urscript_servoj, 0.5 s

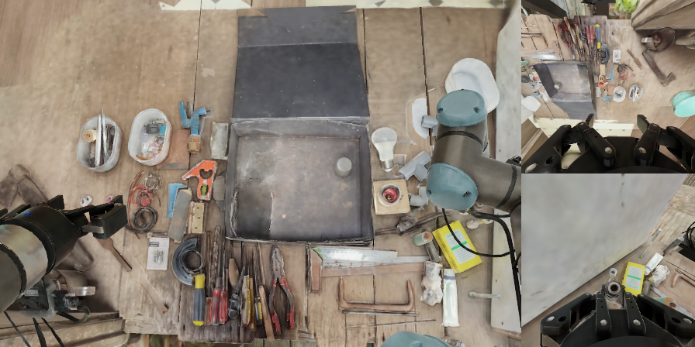R joints 71 -74 110 -112 -118 -60, 448 -385 97, -37 -37 -85, -71 71 0, 31. L joints 73 -126 111 -104 -81 -15, 380 307 438, 50 1 -86, -1 100 0, 87. Camera 276 -3 1029, 24 9 -97, 3 -100 -9
servoj([1.2362, -1.2860, 1.9227, -1.9497, -2.0546, -1.0505]) # right
rq_move(165) # right
servoj([1.2737, -2.1992, 1.9376, -1.8156, -1.4163, -0.2594]) # left
rq_move(1) # left

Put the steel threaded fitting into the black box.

servoj([1.5817, -1.3026, 1.7037, -1.5756, -1.9355, -0.7041]) # right
rq_move(215) # right
